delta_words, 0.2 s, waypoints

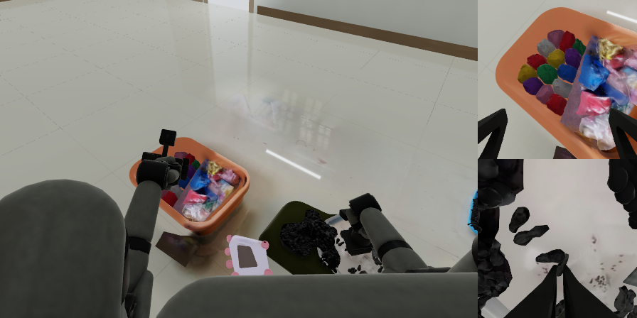R 377 781 328, 5 100 -8, 99 -4 11, 5. L -233 564 528, -14 66 74, 98 22 -1, 89. Base. Camera 928, 0 72 70, 100 0 0

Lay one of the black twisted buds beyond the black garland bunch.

R left 3 up 4 away 3 tipaway 1 close 5 L right 0 close 1 B500500500
